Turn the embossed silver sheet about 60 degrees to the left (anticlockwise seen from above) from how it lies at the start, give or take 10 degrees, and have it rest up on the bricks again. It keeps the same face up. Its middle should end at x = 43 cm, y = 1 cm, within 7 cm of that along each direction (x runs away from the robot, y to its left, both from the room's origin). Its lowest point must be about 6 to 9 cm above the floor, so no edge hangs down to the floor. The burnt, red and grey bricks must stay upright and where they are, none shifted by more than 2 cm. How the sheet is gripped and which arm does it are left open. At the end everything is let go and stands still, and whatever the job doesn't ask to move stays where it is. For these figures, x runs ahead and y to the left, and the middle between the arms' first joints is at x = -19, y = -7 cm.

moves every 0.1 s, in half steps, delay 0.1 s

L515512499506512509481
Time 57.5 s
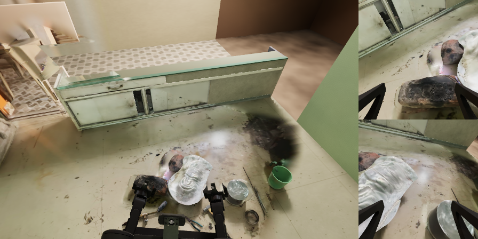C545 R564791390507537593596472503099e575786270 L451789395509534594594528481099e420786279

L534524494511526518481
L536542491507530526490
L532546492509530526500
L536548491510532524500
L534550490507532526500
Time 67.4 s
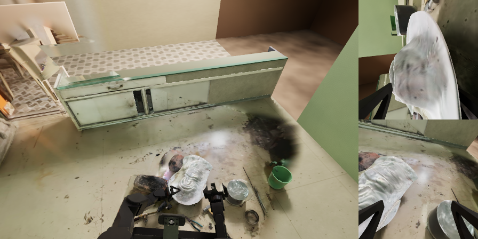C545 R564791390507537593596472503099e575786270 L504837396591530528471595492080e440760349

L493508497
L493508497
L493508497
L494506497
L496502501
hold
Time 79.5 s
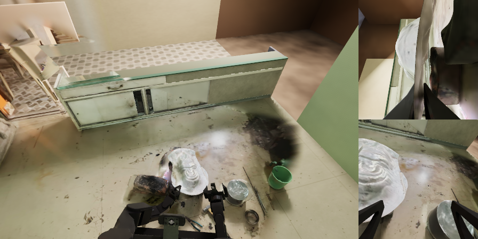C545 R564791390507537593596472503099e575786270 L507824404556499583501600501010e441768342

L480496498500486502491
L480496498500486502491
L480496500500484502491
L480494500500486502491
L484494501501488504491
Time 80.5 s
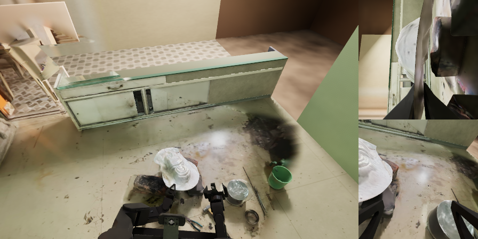C545 R564791390507537593596472503099e575786270 L496822405530501595500600499010e436767342

L496522497489500504491
L496530499489500506491
L496532499489500506491
L494542497484500507491
L493550495482498509491
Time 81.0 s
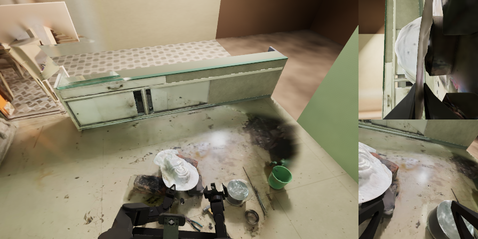C545 R564791390507537593596472503099e575786270 L496826406530509595499600491010e436767342

L491552492482498511491
L494548487486500509491
L497548483486500509490
L495552483486498509490
L498552481486498509490
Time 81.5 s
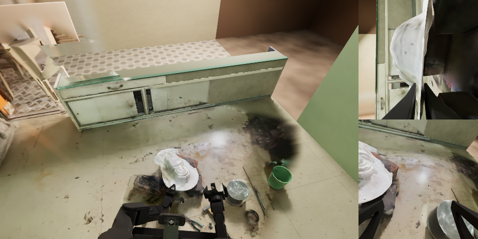C545 R564791390507537593596472503099e575786270 L496829407530516594498599484011e436766342

L495546483488500510490
L493548482488500510490
L491550482486500511490
L491550482486498511490
L494546480488500510490
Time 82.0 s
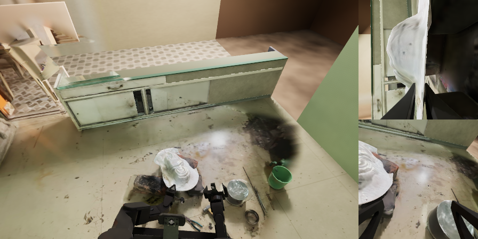C545 R564791390507537593596472503099e575786270 L496832408529520594496598480013e437766342

L496546481488500508490
L493544482488500508490
L494540480490498508490
L494538478490500508490
L494538478490500508490
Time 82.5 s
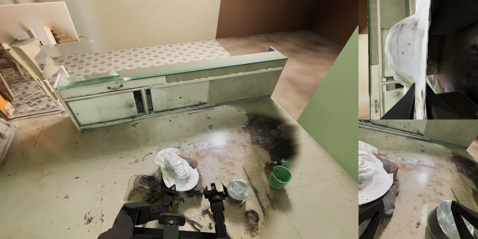C545 R564791390507537593596472503099e575786270 L496833408529522593496598478013e437766342

L494538478490500508490
L494538478492500509490
L494532478495500507490
L494528480495500505490
L495522483
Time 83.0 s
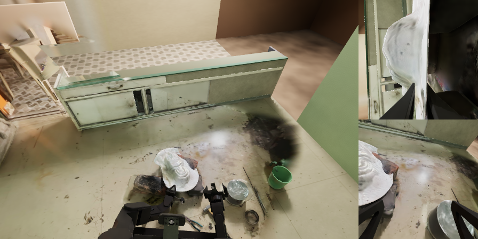C545 R564791390507537593596472503099e575786270 L496834408528524593494597477014e438767342

L495520483
L497516485
L500510490
L501504494
hold
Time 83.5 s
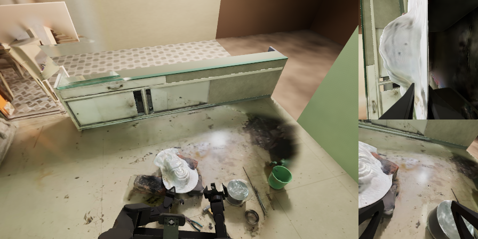C545 R564791390507537593596472503099e575786270 L495837406527526593493597475015e438768341

hold
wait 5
L504494501498502500540
L503490505498502500540
L502476511500506498540
L495460527500508498538
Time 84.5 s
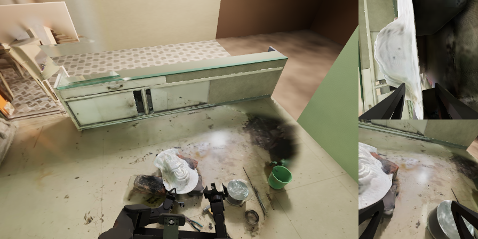C545 R564791390507537593596472503099e575786270 L497841402530531590489595470049e437768341

L483458523498516500524
L484448528498524500512
L484446519496524501500
L488450512495522503500
L493448507496522501500
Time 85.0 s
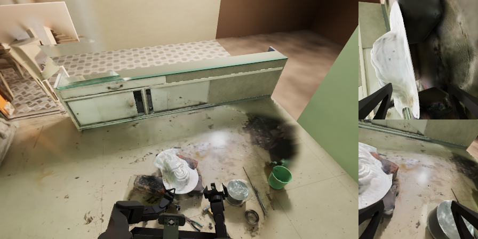C545 R564791390507537593596472503099e575786270 L494841397544543578478590463080e426762344

L490448510498520500500
L484428521503516496500
L475414532507512497500
L474384538509510496500
L474364540509510496500
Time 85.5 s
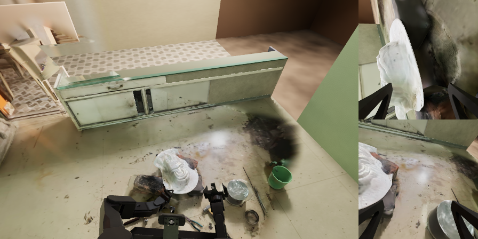C545 R564791390507537593596472503099e575786270 L490834392555551566468586461080e415753348

L489392537510506492500
L501430535510500492500
L512464525507498495500
L511468527507498495500
L512468525507500493500
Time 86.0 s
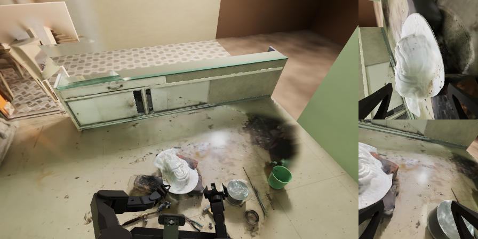C545 R564791390507537593596472503099e575786270 L485823395557550565467587463080e406743350

L511466527507498493500
L510474522507498495500
L509480516
L508482514
L506486511
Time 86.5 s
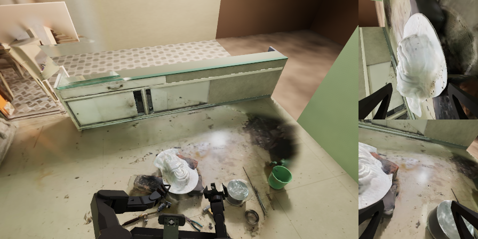C545 R564791390507537593596472503099e575786270 L486821395558548566468588464080e406743350

L504490509
L504496503
hold
hold
hold
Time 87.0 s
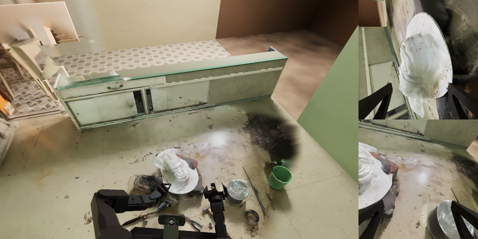C545 R564791390507537593596472503099e575786270 L487820396558547566469588465080e406743350

hold
hold
hold
hold
hold
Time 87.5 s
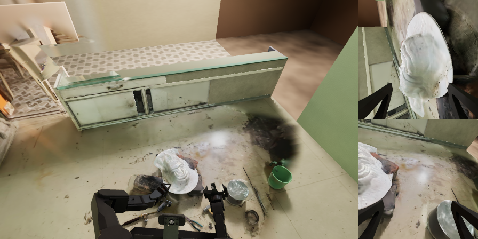C545 R564791390507537593596472503099e575786270 L487820396558547566469588465080e406743350

hold
hold
hold
hold
hold
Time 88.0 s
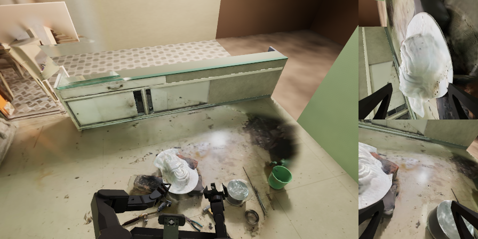C545 R564791390507537593596472503099e575786270 L487820396558547566469588465080e406743350

done
